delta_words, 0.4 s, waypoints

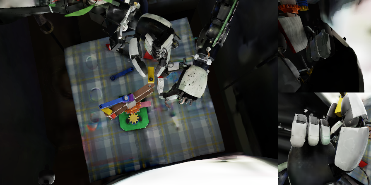R 31 763 207, 1 47 -88, -100 2 0, 14, tips 39 94 70, 40 53 75, 22 77 8, 37 76 -6, 51 75 -20. L 76 968 216, -98 20 -5, 5 -2 -100, 44, tips 44 -104 69, 42 -33 71, 27 -70 9, 41 -69 -5, 55 -66 -17. Camera 1104, 0 98 20, 100 0 0

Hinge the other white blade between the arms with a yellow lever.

R down 2 away 6 tipaway 0 close 14t500501500i500499500 L left 8 near 2 ccw 1 close 15t500499500i500500500
